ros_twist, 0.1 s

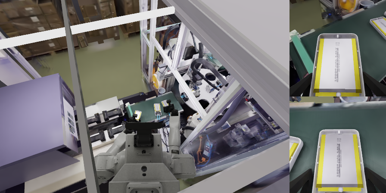R 673 -243 199, 74 26 -62, 33 -94 0, 75. L 494 80 275, 84 -22 -50, -26 -97 0, 68. Camera -107 -3 1599, 54 0 -84, 1 -100 0

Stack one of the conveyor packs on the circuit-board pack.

right_twist: {linear: {x: 0.005, y: 0.004, z: -0.003}, angular: {x: 0.01, y: -0.01, z: 0.03}}
right_gripper: {position: 0.049}
left_twist: {linear: {x: -0.119, y: 0.034, z: 0.010}, angular: {x: -0.01, y: -0.03, z: -0.31}}
left_gripper: {position: 0.049}
